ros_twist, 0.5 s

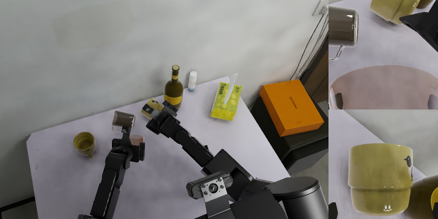R 581 -57 87, 79 2 -62, 40 -78 49, 88. L 477 80 96, 60 -50 -62, -54 -83 13, 80. Camera -65 179 1188, 50 -21 -84, -35 -94 2

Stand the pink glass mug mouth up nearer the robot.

right_twist: {linear: {x: 0.001, y: -0.001, z: 0.001}, angular: {x: 0.00, y: 0.00, z: 0.00}}
right_gripper: {position: 0.087}
left_twist: {linear: {x: -0.064, y: -0.075, z: 0.005}, angular: {x: -0.55, y: -0.73, z: -0.38}}
left_gripper: {position: 0.039}
